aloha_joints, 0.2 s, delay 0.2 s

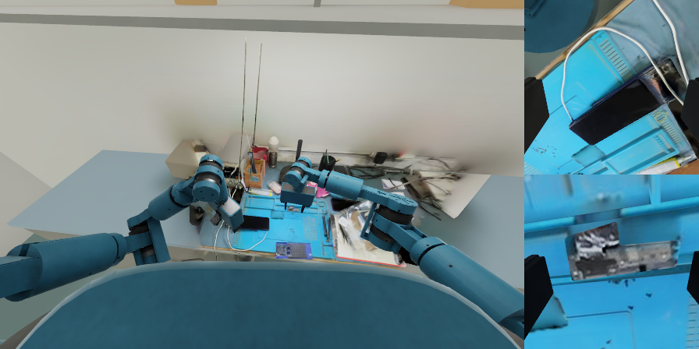R joints 153 -96 8 52 63 -82 -111, 524 -138 32, 0 0 -100, -19 -98 0, 72. L joints -123 -97 156 -111 -34 126 138, 371 136 176, 0 0 -100, 68 73 0, 72. Torso joints 295. Base. Head 0 48. Camera 57 2 782, 68 2 -74, 2 -100 -1
[-2.140, -1.691, 2.723, -1.944, -0.597, 2.204, 2.406, 0.99, 2.675, -1.668, 0.143, 0.906, 1.093, -1.430, -1.945, 1.00, 0.295, 0.000, 0.000, 0.000, 0.000, 0.838]

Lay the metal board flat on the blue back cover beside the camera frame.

[-2.140, -1.691, 2.723, -1.944, -0.597, 2.204, 2.406, 0.99, 2.678, -1.677, 0.141, 0.862, 1.098, -1.416, -1.972, 1.00, 0.295, 0.000, 0.000, 0.000, 0.000, 0.837]
